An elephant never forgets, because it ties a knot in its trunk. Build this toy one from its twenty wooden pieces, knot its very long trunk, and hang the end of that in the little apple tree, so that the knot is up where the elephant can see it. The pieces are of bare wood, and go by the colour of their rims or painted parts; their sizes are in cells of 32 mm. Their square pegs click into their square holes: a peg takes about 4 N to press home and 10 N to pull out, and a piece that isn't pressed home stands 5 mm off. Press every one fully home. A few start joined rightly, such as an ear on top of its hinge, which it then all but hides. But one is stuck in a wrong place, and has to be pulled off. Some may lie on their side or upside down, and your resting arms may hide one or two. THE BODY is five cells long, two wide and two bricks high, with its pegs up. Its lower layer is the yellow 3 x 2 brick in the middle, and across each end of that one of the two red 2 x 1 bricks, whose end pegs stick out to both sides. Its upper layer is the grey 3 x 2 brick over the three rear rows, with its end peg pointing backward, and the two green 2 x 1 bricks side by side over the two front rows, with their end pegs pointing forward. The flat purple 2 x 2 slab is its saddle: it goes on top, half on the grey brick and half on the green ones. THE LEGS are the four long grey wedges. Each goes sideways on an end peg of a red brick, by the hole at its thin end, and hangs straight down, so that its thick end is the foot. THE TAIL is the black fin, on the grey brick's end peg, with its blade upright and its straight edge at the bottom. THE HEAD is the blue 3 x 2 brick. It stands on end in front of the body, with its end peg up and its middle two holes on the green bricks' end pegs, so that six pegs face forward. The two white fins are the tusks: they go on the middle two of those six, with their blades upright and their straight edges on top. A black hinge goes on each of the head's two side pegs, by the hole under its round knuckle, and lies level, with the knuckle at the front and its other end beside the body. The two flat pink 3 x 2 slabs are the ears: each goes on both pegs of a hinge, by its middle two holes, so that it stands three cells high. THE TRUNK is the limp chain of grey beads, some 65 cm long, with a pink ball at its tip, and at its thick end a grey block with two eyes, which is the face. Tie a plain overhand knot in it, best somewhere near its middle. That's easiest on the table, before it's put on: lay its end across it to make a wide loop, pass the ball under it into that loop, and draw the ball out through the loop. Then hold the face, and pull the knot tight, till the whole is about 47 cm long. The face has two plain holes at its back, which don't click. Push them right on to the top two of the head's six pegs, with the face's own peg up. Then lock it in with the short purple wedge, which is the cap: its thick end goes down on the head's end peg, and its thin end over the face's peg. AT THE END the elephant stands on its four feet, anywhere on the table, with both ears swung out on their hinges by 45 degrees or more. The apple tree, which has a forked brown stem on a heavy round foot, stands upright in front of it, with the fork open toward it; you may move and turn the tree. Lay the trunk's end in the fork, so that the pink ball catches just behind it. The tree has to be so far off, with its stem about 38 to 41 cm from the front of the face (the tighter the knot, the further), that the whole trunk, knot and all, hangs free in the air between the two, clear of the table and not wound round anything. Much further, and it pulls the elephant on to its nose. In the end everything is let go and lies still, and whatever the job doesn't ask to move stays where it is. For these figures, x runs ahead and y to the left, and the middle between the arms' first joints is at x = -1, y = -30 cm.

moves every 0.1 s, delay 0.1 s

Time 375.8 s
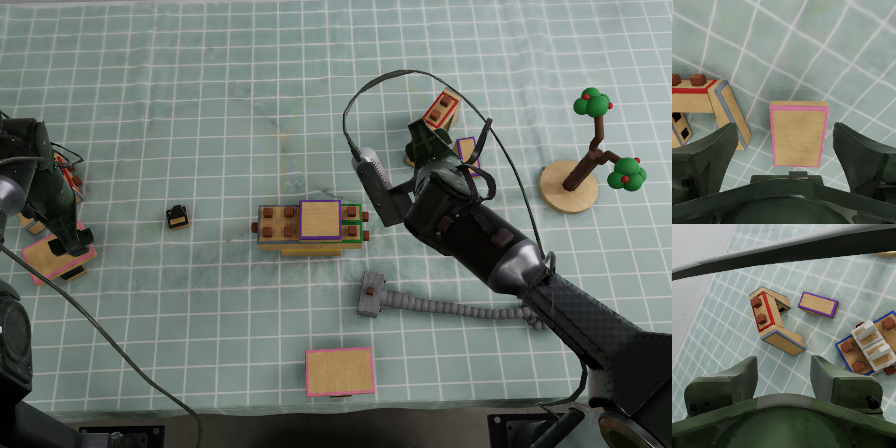C567 R532670347513573567546555431046 L396697333484599497551506414089

R495494483504504514500
R495495485503503513500
R495496487503502512500
R496496489502502510500
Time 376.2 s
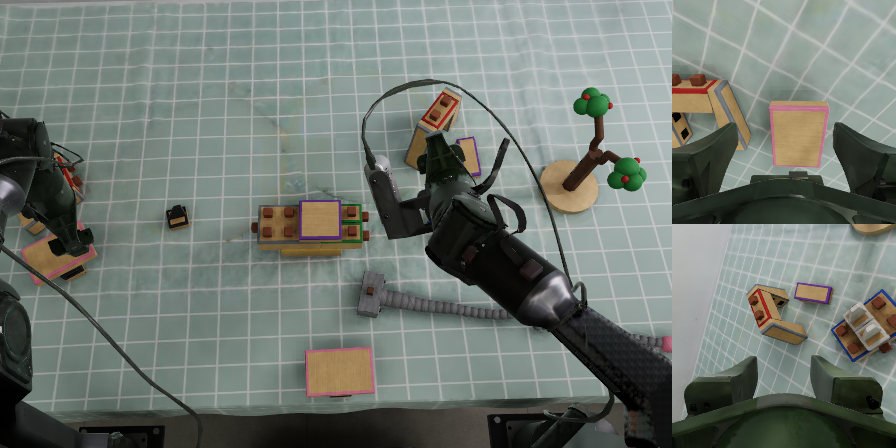C567 R533668341507571570534564431046 L396697333484599497551506414089

R495496490502501509500
R495497492501501507500
R495497492501501507500
R495498491501501508500
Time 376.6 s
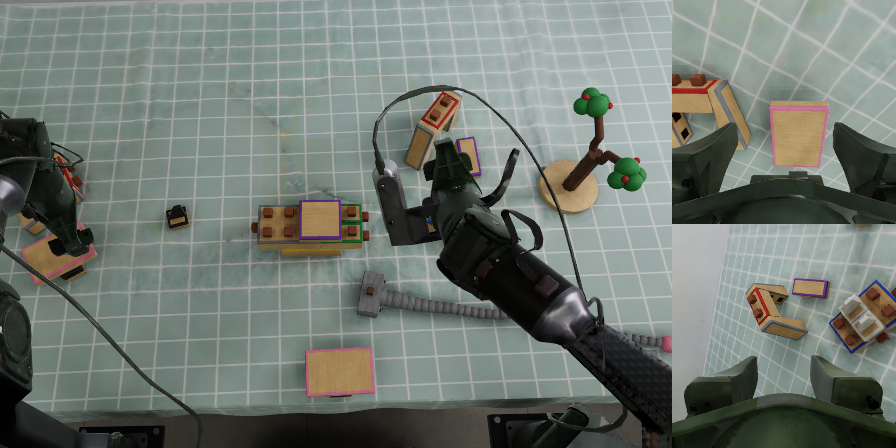C567 R533668338504571571527567431046 L396697333484599497551506414089

R495498492501500508500
R495498495501500506500
R495498497501500504500
R495498498501500503500
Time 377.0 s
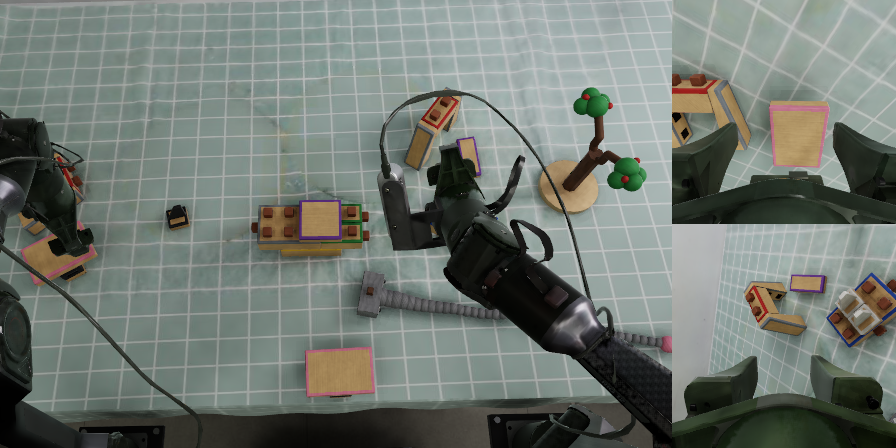C567 R533667337502570571523569431046 L396697333484599497551506414089

R495498498
R496498499
R496498499
R497498499
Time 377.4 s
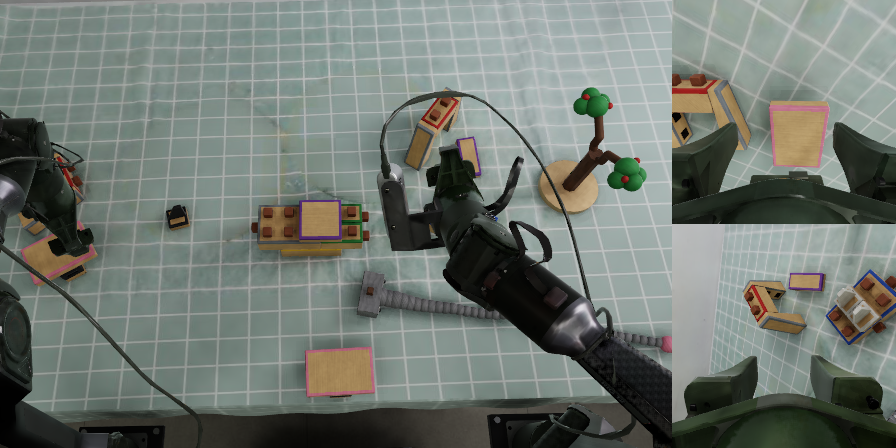C567 R533668336501571571523569431046 L396697333484599497551506414089

R497497499
R496497499
R496497500
R496497500
R496497500
R496497500
R496497500
R497497500
R498498500
R499498500
hold
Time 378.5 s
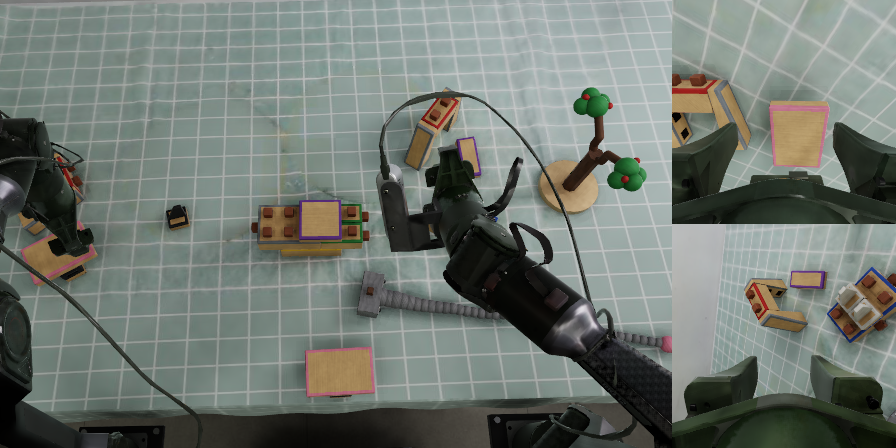C567 R532667336500570571522569432046 L396697333484599497551506414089

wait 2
L499505498
L499510497499499500500
L499517495498499499500
L498521494498499499500
L498521494498500499500
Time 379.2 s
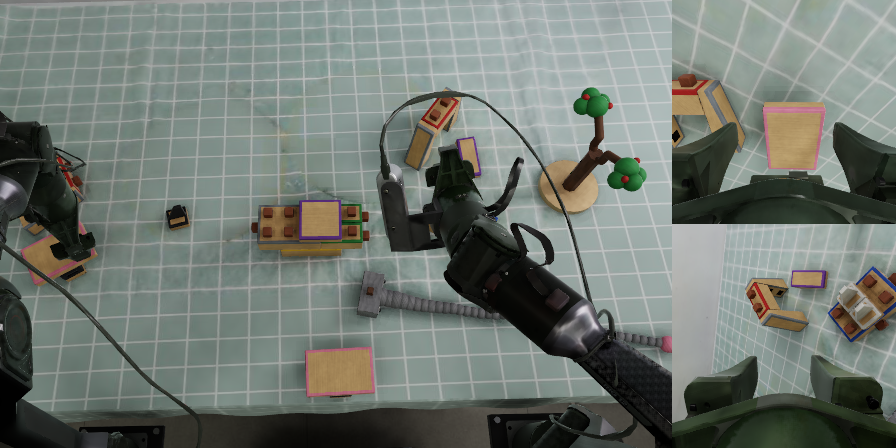C567 R532667336500570572522570432046 L396699331484599494552503414089

L497517496
L497514497499499500500
L497512498
L497512497
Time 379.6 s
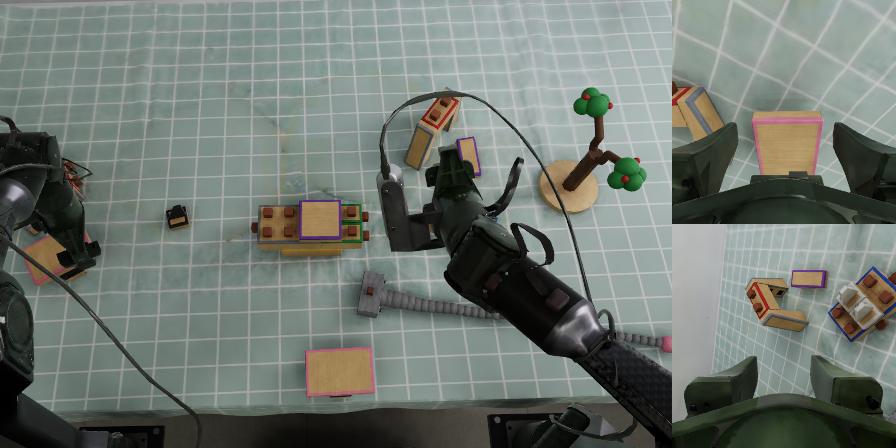C567 R532667336500570572522570432046 L396704330485599492551501414089

L497511497
L497510498500499500500
L497509498
L497509498
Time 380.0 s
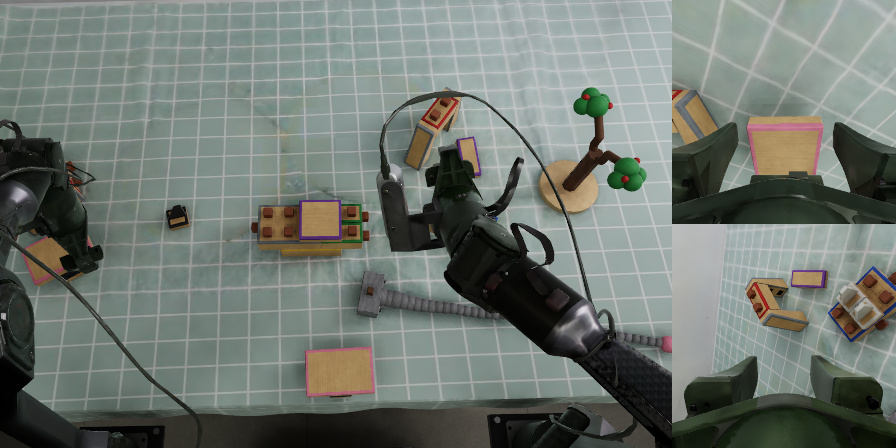C567 R532667336500570572522570432046 L396707329485598491552500414089

L497507498
L497505498
L497503499
L497503499
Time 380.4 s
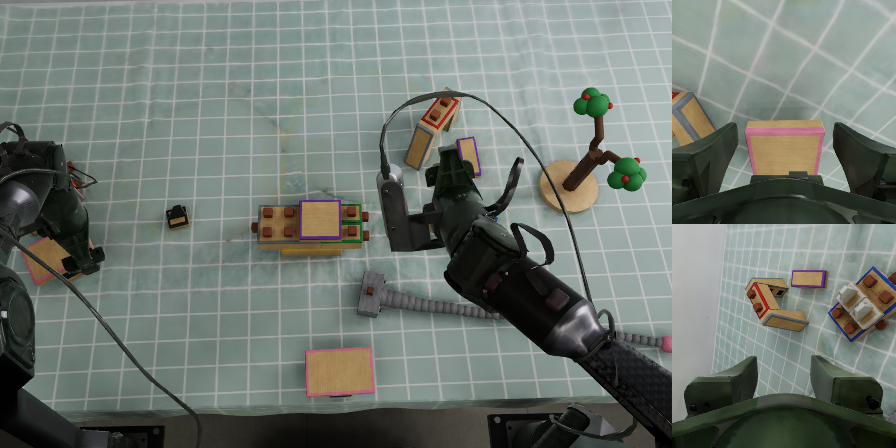C567 R532667336500570572522570432046 L396708329485598491552500414089

L497503499
L497503499
L497503499
L497503499
L497503499
L498502499
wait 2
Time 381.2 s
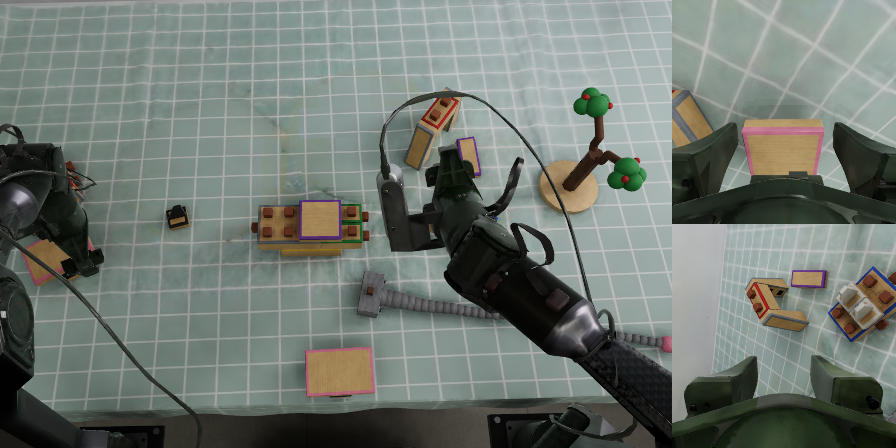C567 R532667336500570572522570432046 L396709328485598491552500415089

hold
hold
hold
L500500500499500500460
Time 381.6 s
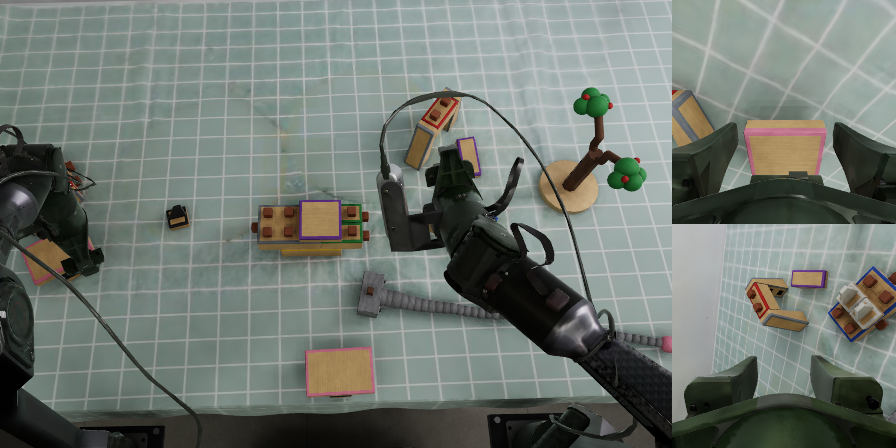C567 R532667336500570572522570432046 L396709329485599492552501415089

L500500500499500500460
L500499500499500500460
L500499500500500500460
L500499500500500500460
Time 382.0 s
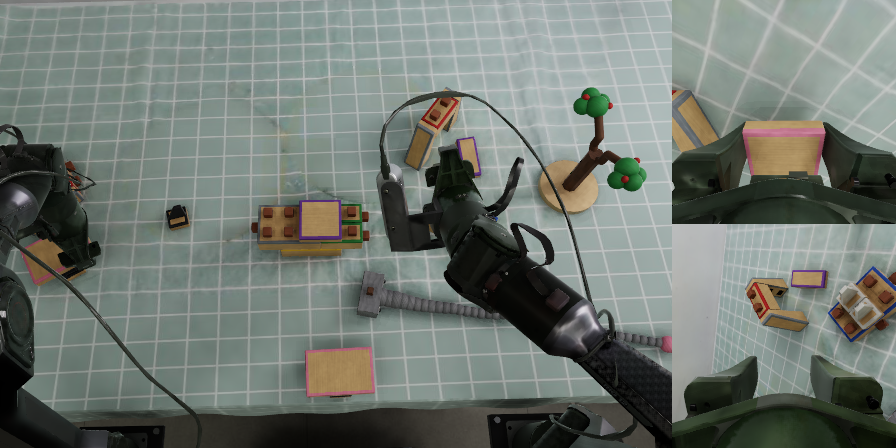C567 R532667336500570572522570432046 L396709329485598492552501415063

L500499500499500500460
L500496500500500500490
L500492500501500500490
L501480502504501501490
L502469503506502502490
L508463509507507502490
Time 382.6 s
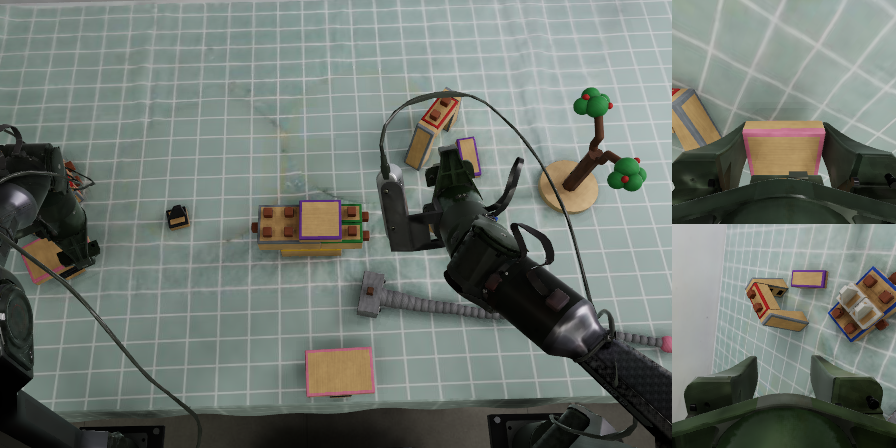C567 R532667336500570572522570432046 L395707329484599494552503415063

L512463515507512502490
L520469523505518501490
L526474527504523501490
L531478529503525501490
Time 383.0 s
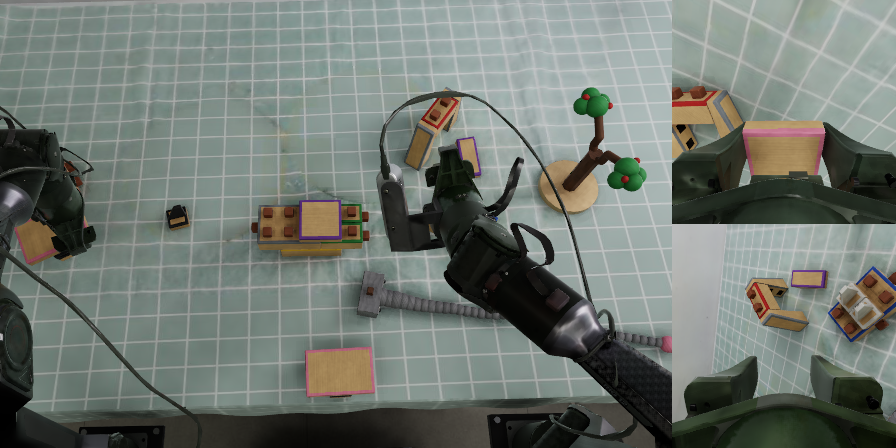C567 R532667336500570572522570432046 L399698334482598503542510410063

L533481528502526501490
L535484526501525501490
L536486524500525501490
L537489521500525500490
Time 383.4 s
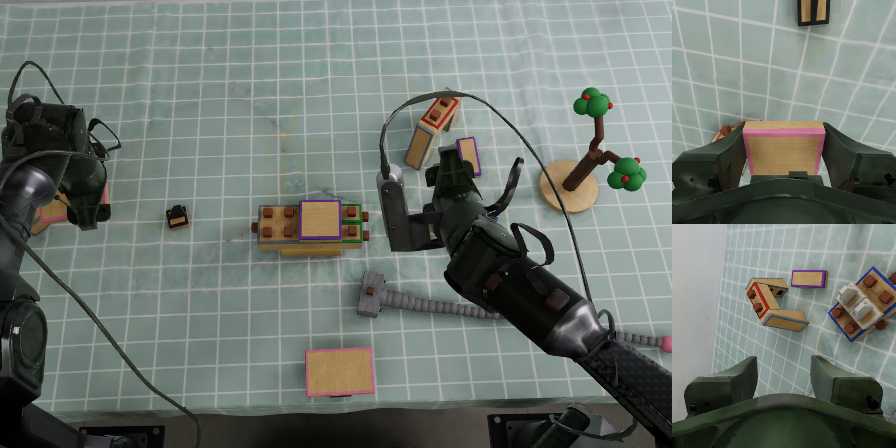C567 R532667336500570572522570432046 L408692344482598511516514402063

L537492519500526500490
L538495516499526501490
L538496515499525501490
L539496514499525501490
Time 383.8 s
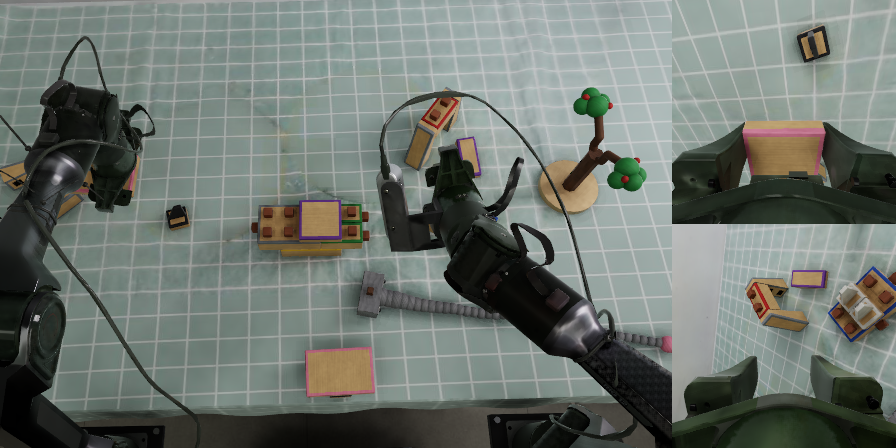C567 R532667336500570572522570432046 L420691351485598515486513402063

L540496513500525501490
L541496512500526501490
L542496511500526501490
L543496510500526501490
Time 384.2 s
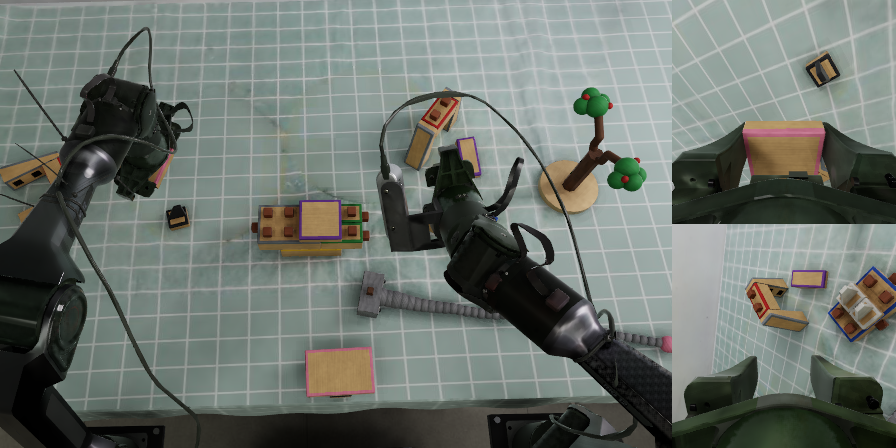C567 R532667336500570572522570432046 L429692355487597518463512408063

L543496509501525501490
L544497506500525501490
L545498505500525501490
L546501501499525501490
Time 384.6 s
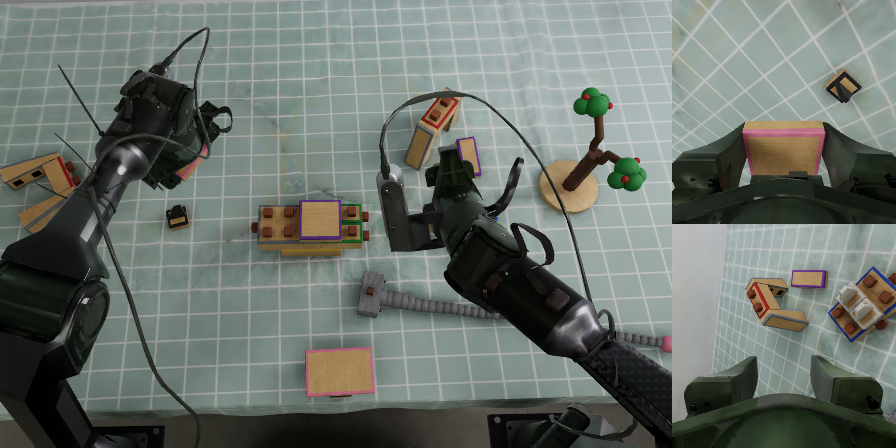C567 R532667336500570572522570432046 L441692358489597521439510421063

L546504497498525502490
L547507493497525502490
L547509490496525502490
L547509488496525502490
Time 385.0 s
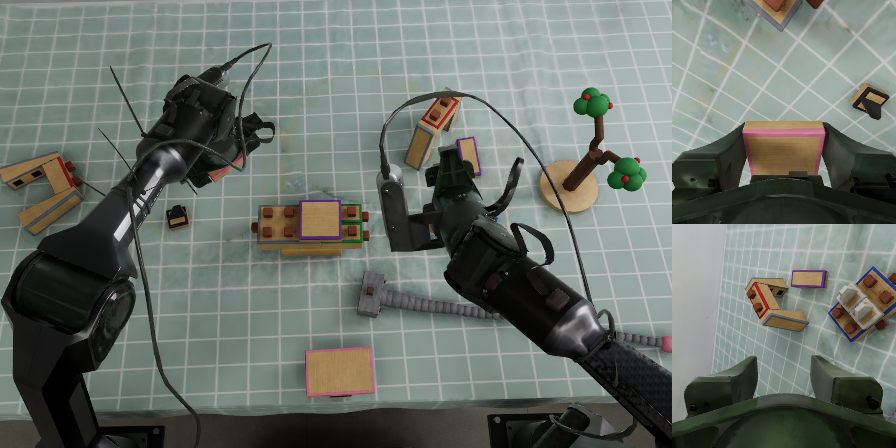C567 R532667336500570572522570432046 L455696358492598521420506440063

L546509486496525502490
L533504490498517501490
L529505492498514501490
L527506495499513501490
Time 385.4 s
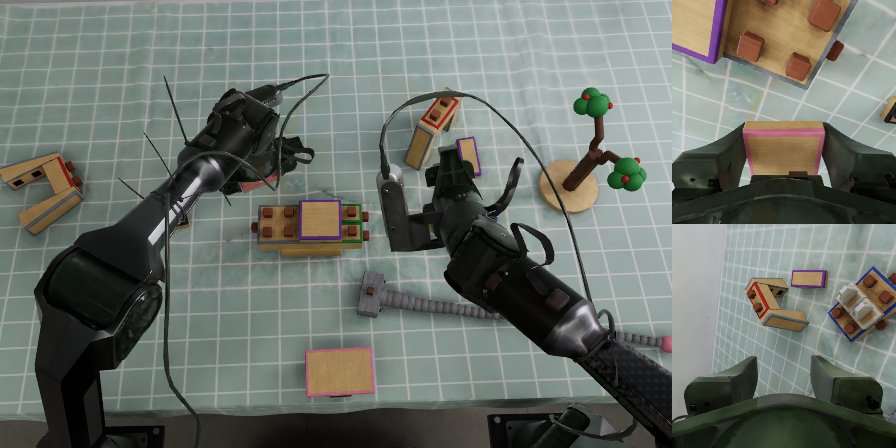C567 R532667336500570572522570432046 L467701355494598518408501461063

L524505496499511500490
L519507499499509500490
L515507502500505499490
L513506504500504499490
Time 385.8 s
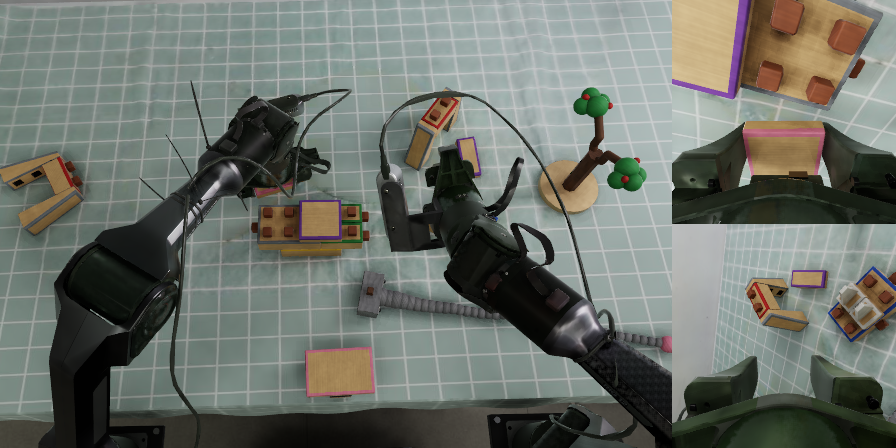C567 R532667336500570572522570432046 L471705354493599516405498468063

L512504504501503498490
L512502504502503498490
L512502503502502498490
L511502503502502498490
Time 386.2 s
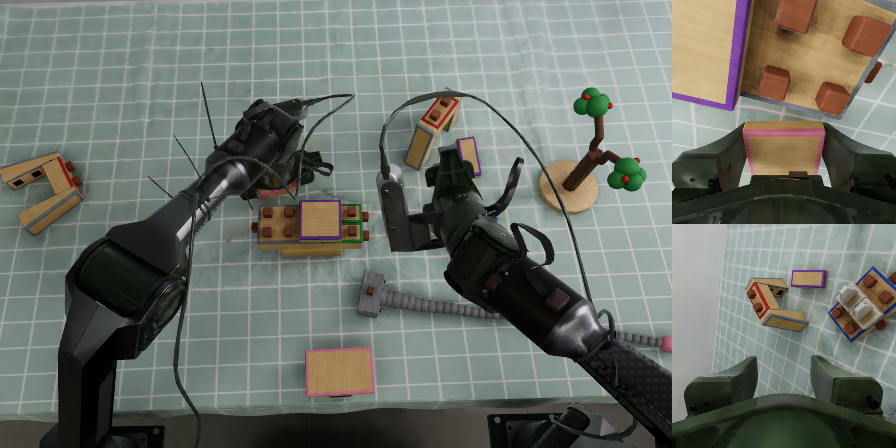C567 R532667336500570572522570432046 L472708355493599515405498469063

L510502503502502498490
L509501502502502498490
L509502502502502498490
L508502501
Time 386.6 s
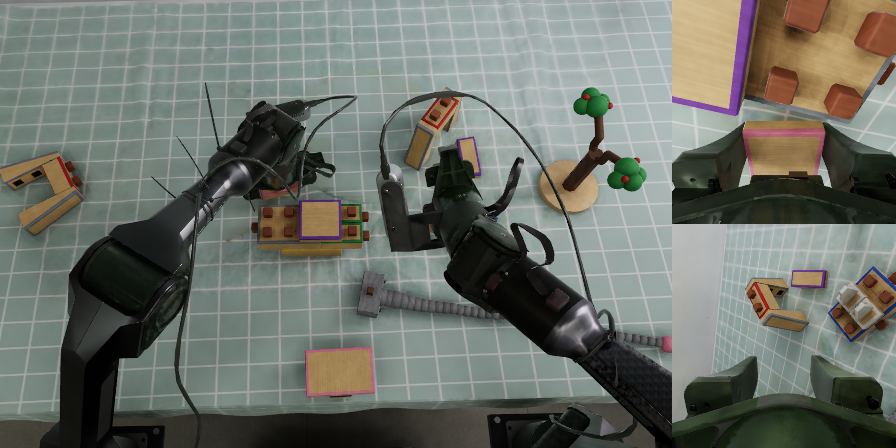C567 R532667336500570572522570432046 L473709356494598516405499470063

L507501500
L507501499
L507501499
L507501499
L507501499
L507501499
L507501499
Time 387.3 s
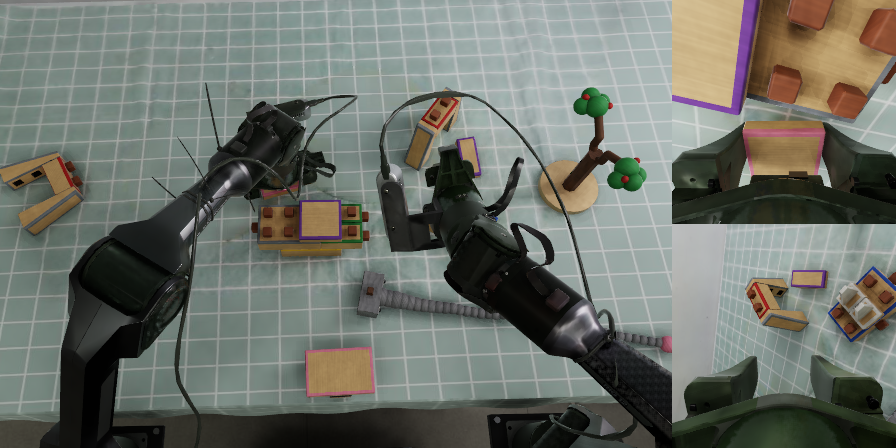C567 R532667336500570572522570432046 L474709356494598517405499470063

L505501499
L503501499
L503501499
L503501499
R493500499500497499500 L503501499499501499516
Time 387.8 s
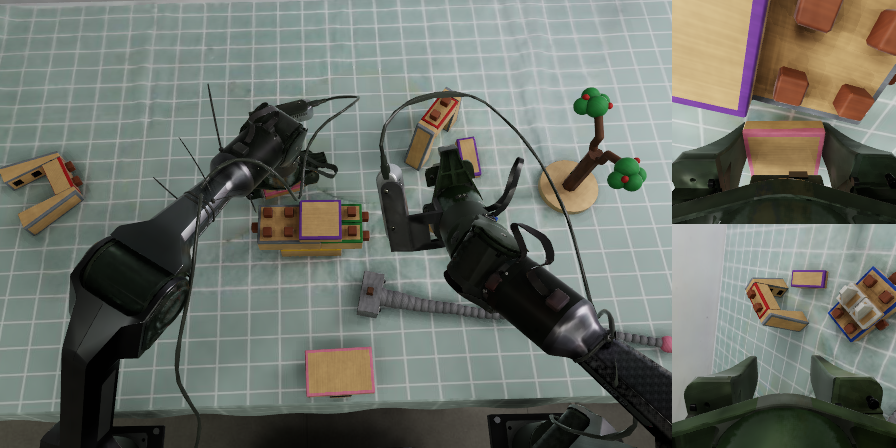C567 R532667336500570572522570432046 L474709356494598517404500470063

R487499498500495497500 L503501499499501499516
R474498496501491494500 L503500499499501499513
R464498495502488492500 L502497499
R470500496502490491500 L502496500
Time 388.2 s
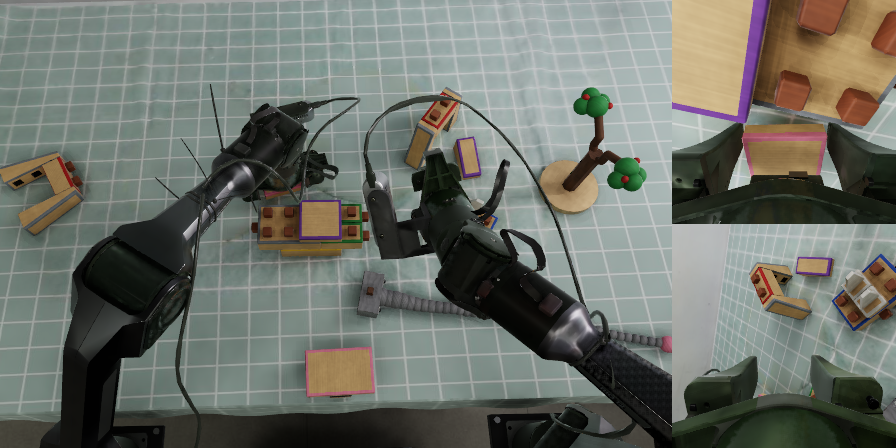C567 R526666334496569572529570435046 L474710356494598517404499471077

R470500495503490491500 L503491501501500499500
R468499493503490491500 L504487501502501498500
R467499492503490491500 L505483502502501498500
R465499490504490491500 L506475504504501497500
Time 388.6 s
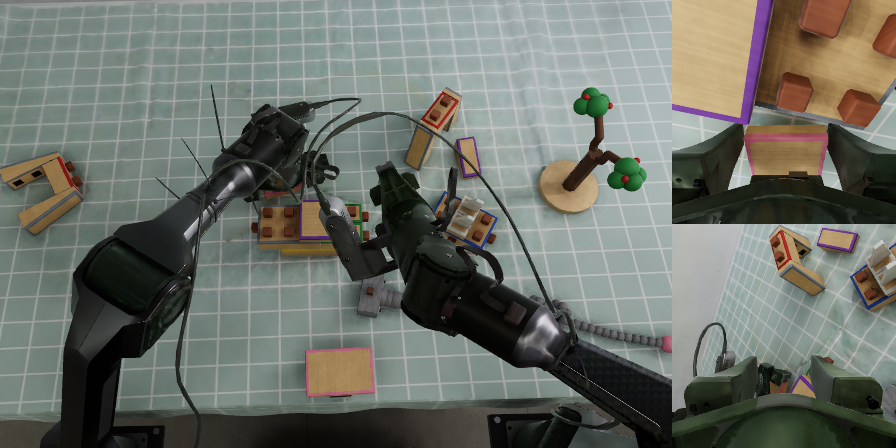C567 R514665331490567573544569442046 L475710356494598517404500471077

R464498488505490491500 L506468506505501496500
R465498487505490491500 L506464505505500496500
R465497485506490492500 L497468508505500497500
R466497484506490492500 L489472510504499497500
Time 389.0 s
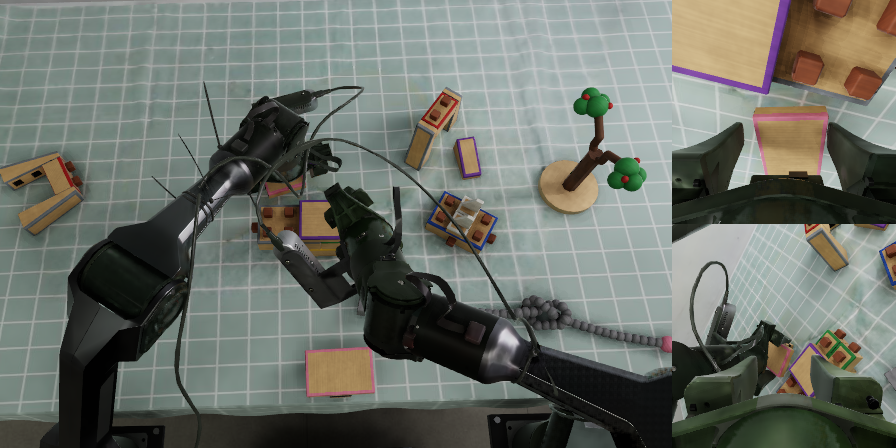C567 R501664325484564575557568454046 L476704358497598522404504472077

R466497483506490492500 L482475512504499498500
R467497481507490493500 L470481516503497499500
R467497479507490493500 L462486518503496499500
R467497478508491494500 L457489519503496499500
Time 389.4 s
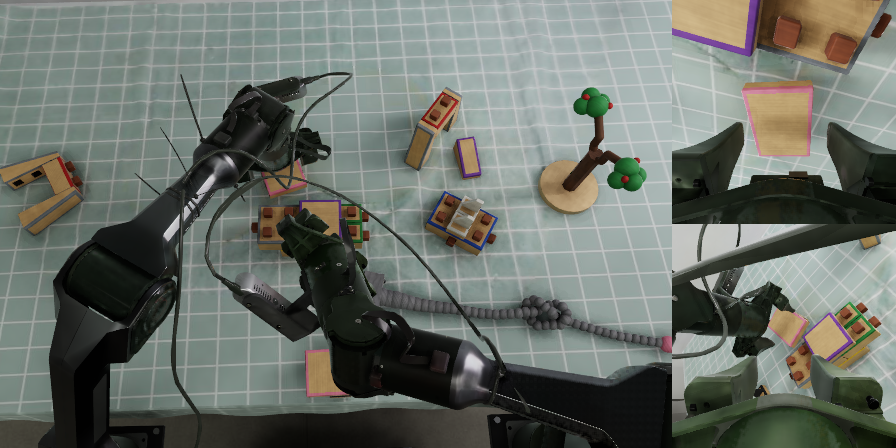C567 R487663316476560576568566469046 L470699362498597525405505470077

R469496478508492494500 L455492518503496500492
R472496478508492495500 L456492516503497500492
R473496477507492495500 L456492515503497500495
R483498486505496497500 L470492510503498499500
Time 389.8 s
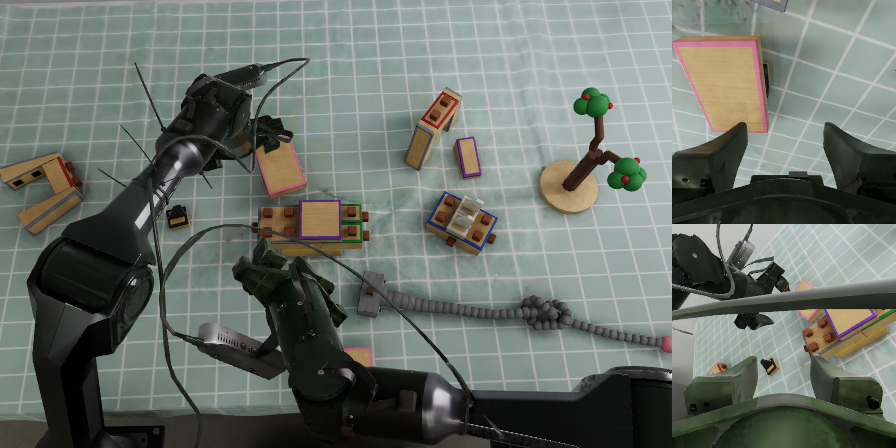C567 R477662307469556577574565483046 L455700367495596526406505467070

R489499492504498498500 L469492508503497499500
R493499495504499498500 L464492508503497500500
R492499494504499498500 L460492509503497500500
R494499496503500498500 L468492507502497500500
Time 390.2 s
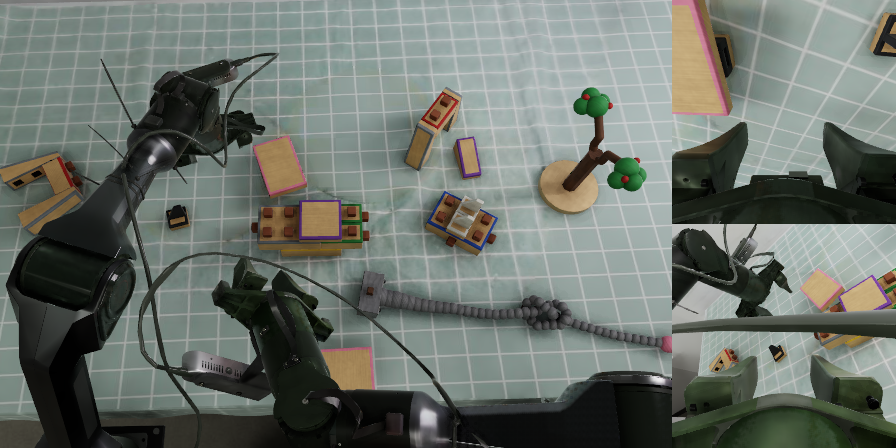C567 R473661303466554577575565488046 L446700369494596527407504465070

R497500500503501498500 L467492506502497500500
R500500503 L463492505503497500500
R501500504 L458492505503497500500
R501500503 L468491504503497500500
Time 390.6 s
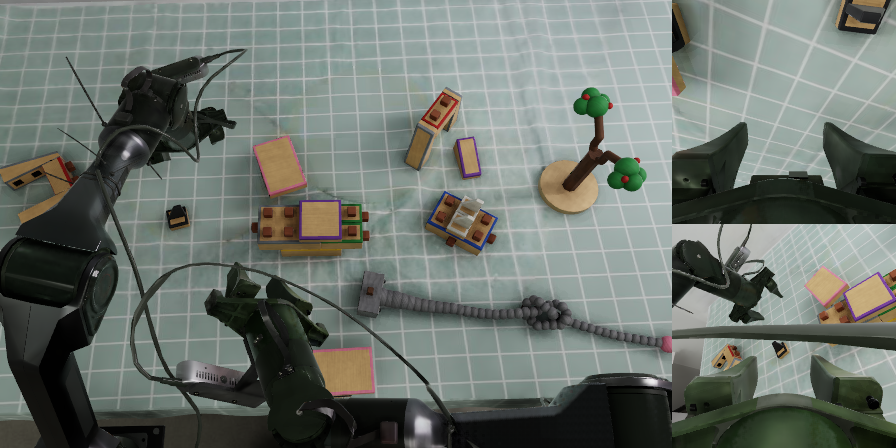C567 R472661302465553577576564490046 L433701370492596528408504461070

R501500503 L467491503503497500500
R501501503 L464492501503497500500
R501501503 L458492501503497501500
R501501503 L467492501503497501500
